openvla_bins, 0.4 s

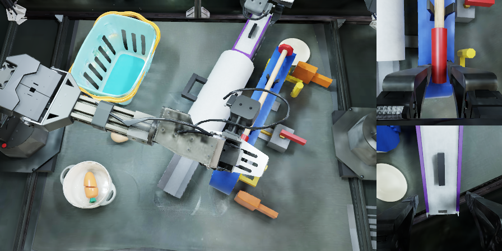R 205 -311 922, -5 47 88, -89 -43 18, 69. L 106 68 721, 31 11 95, 87 36 -33, 20. Camera 855, -1 -36 -93

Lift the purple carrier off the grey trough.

130 130 133 128 128 128 255 128 129 127 127 128 128 138
